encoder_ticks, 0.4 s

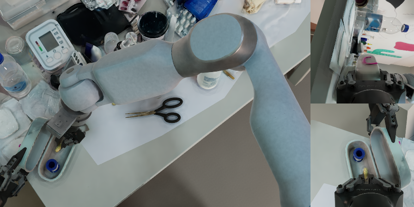R joints -161 -87 86 72 45 -15 -35, 445 143 26, -5 40 -92, 88 45 15, 9. L joints 41 -32 53 -62 -130 34 67, 449 220 72, 52 -86 3, 13 12 98, 62. Camera 101 34 1262, 26 -13 -96, -44 -90 0
215,1058,3030,2869,2558,1877,1645,9,2513,1687,2646,1344,567,2440,2806,62

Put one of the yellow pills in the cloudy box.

214,1057,3028,2869,2555,1879,1646,24,2513,1687,2646,1344,567,2440,2806,21
